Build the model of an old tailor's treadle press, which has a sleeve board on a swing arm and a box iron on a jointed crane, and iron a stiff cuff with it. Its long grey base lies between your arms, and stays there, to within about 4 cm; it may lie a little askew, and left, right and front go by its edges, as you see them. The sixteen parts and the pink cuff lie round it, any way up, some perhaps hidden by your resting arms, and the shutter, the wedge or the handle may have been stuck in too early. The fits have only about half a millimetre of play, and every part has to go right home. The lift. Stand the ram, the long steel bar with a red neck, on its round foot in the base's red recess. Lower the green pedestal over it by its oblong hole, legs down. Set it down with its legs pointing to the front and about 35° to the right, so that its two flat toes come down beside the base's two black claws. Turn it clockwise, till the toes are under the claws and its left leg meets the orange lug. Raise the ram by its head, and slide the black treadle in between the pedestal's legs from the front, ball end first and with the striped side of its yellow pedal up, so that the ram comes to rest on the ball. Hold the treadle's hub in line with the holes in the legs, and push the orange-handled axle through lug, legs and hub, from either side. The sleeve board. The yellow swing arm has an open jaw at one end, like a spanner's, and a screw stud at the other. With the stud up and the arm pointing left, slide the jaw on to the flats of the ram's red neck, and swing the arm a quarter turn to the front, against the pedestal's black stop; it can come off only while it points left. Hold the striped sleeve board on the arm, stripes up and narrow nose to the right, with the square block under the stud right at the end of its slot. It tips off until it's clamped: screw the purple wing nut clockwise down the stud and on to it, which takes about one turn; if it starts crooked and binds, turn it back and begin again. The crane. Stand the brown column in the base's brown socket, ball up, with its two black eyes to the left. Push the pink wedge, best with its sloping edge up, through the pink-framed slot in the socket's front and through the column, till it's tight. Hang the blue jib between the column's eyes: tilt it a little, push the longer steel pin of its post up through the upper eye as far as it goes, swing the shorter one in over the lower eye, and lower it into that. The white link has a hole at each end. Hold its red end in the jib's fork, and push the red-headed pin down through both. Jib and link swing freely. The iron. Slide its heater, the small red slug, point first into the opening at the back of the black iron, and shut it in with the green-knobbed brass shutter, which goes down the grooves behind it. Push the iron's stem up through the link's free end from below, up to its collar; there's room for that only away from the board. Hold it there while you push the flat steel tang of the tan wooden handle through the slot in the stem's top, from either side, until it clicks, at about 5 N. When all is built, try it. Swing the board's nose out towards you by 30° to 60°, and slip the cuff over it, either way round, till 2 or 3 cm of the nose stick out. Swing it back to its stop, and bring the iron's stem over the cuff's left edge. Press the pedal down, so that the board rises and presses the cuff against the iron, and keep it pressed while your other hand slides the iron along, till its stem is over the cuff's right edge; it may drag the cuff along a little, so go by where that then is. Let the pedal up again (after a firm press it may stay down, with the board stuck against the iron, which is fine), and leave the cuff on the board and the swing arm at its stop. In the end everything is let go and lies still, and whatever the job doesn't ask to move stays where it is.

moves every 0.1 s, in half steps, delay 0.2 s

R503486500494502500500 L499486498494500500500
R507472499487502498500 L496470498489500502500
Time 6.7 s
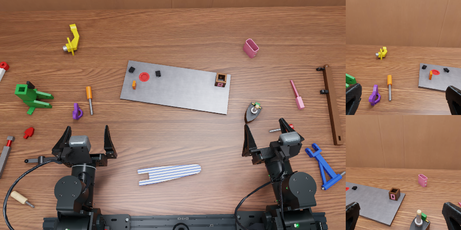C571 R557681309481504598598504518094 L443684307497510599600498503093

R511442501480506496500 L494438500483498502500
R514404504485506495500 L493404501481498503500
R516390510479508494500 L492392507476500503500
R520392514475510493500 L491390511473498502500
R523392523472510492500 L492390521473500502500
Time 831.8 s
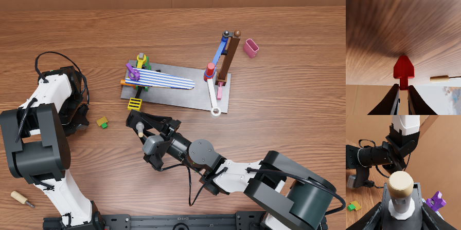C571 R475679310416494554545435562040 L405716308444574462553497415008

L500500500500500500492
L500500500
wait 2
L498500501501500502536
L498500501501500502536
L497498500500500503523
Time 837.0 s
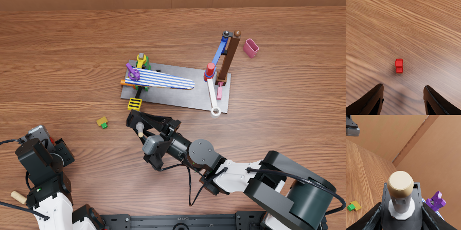C571 R475679310416494554545435562040 L410709301465572559586500551043

L488492495501494504500
L488492495501494504500
L488492495501494504500
L488492495501494504500
L488492495501494504500
L488492495501494504500
L489492496501494504500
L490494498500494503500
L493496498
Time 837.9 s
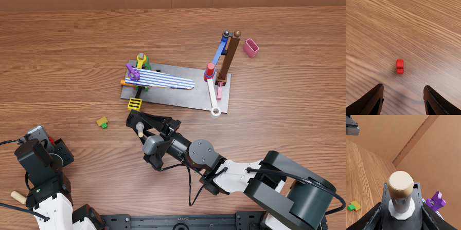C571 R475679310416494554545435562040 L410709301464571560585500552043

L493496498
L493496498
L493496498
L493496498
L493496498
L493496498
L493496498
L493496498
L496496498
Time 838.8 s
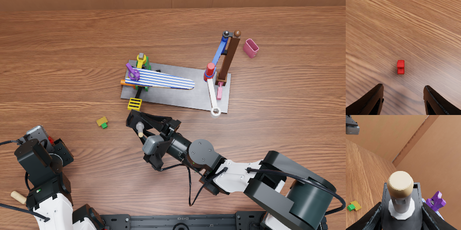C571 R475679310416494554545435562040 L409709301463571560585500553043

L497496500
L498496501
L498496501
L498496501
L491508514
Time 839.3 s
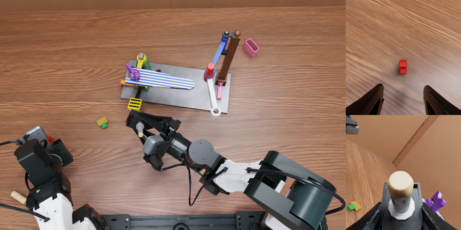C571 R475679310416494554545435562040 L409709300462571559584500554043

L483522523503502500500
L488522516
L494534508
L495530515
L495530515
L501530510496506498500
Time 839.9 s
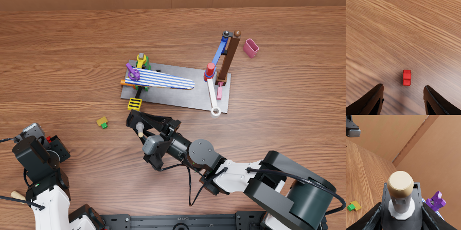C571 R475679310416494554545435562040 L404711304460569560583500556043

L502524509497506500500
L504524510499506498500
L504522507497506497500
L505522506496506498500
L504518510499506498500
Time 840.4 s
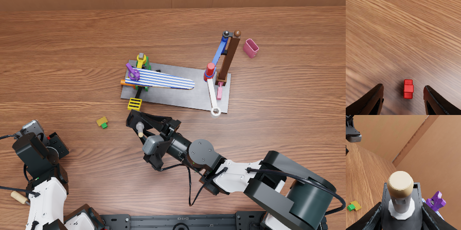C571 R475679310416494554545435562040 L403715307460570559583500556043

L504516510500506500500
L505514506499506498500
L508510503499506498500
L510508502499506498500
L508506503499506498500
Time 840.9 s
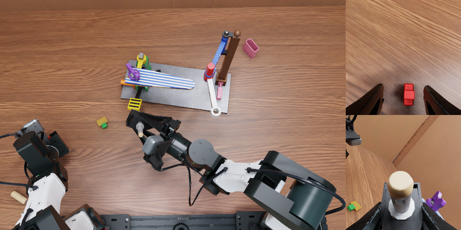C571 R475679310416494554545435562040 L402717308460570559583500556043

L507506502499506498500
L507506502
L508504503500506500500
L508504503500506500500
L508506503499506498500
L507504502
L508504503
L508504503500506500500
L508504503500506500500
L507504502
L507504502
L507504502
L508504503500506500500
L508504503500506500500
L508504503500506500500
L507504502
L507504502
L508506501
L508506501
L508506501
L508506501
L507506499
L507506499
L507506499
L508506501
L508506501
L508506501
L508506501
L508506501
L506504500
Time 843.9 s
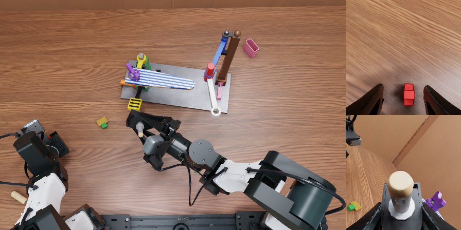C571 R475679310416494554545435562040 L402717308460570559583501555043

L503504500
hold
hold
L503502500499502498460
L503500500499500498460
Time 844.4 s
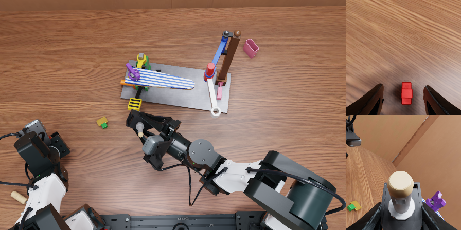C571 R475679310416494554545435562040 L403718308461570560584500554043

L501500502499500498481
L500500500500500500489
L499500498500500500489
L499500498499500498489
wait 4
R503490495497496505490 L500480500
R506480489494494511490 L500460500
R508468482489490518490 L507436505
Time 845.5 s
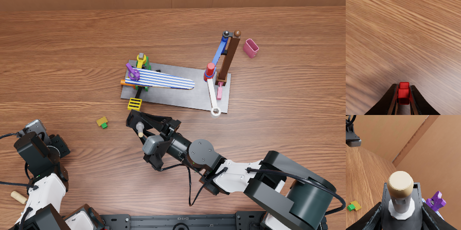C571 R475679310416494554545435562040 L403718308463572559585500553011

R513458475487486525490 L506414516510502505490
R517452471483484529490 L515394529517508504490
R519456473478482530490 L530392535520516498490
R517464477480486526490 L532410533517518495490
R517466480481486524490 L540412534517520493490
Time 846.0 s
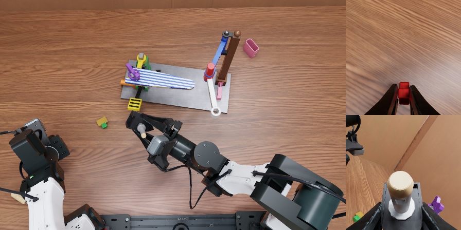C571 R477673306414487550548447570040 L408708305468575558587499550011

R517468477481486524490 L549410532518524490490
R520464477481486524490 L553406533521526490490
R520462477480486526490 L556400533521526490490
R520462477480486526490 L562402528518528487490
R520464477481486524490 L561404527518528487490
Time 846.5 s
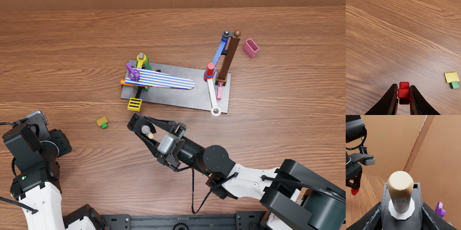C571 R479667303414479546550463578040 L417696308484575564592489537011

R520466477481486524490 L561402524518528487490
R520464477480484526490 L565402520517528486490
R517468477480484526490 L564402518518528487490
R516470478480486523490 L564402516518528487490
R516474478482486521490 L567402510515530484490
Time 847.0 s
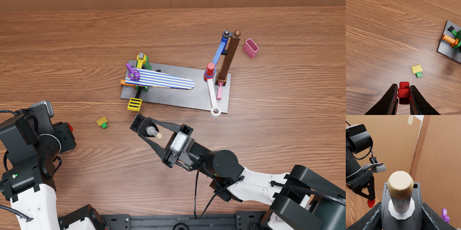C571 R482659300415469542549480585040 L429683309503574567595477521011

R517474480483488520490 L566406509515530484490
R514480482486490515490 L567408510515530484490
R510482484489490512490 L571412505512532484490
R510484484491492511490 L566416503511530482490
R507488483492492509490 L568416502511530482490
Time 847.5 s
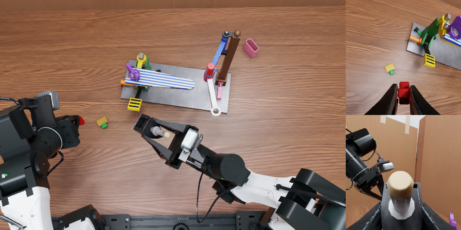C571 R484655298416463541546493588040 L441669309523571567594465504011

R508488485494494508490 L572416498511532482490
R507490486495494507490 L570420495511530482490
R508492488497496505490 L570420492510530481490
R505494488 L573420489508530479490
R505496490 L570424489507528481490
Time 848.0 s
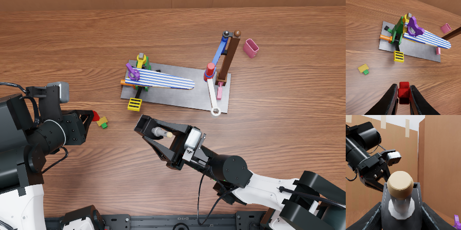C571 R485653297417461540544498590040 L453656308543566562588455487011

R505496490 L572426485506528479490
R506496492 L569432482504528478490
R506496492 L565436483503526479490
R506496492 L548450488504518483490
R506496492 L543458486504516486490
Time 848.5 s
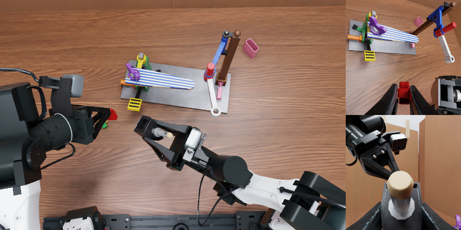C571 R485653296417461540544498590040 L465646305560561552579445472011

R506496492 L542466484502514487490
R503496495 L541466486502514487490
R502498496 L535470488504512489490
L529470491505510490490
L527476492505508493490
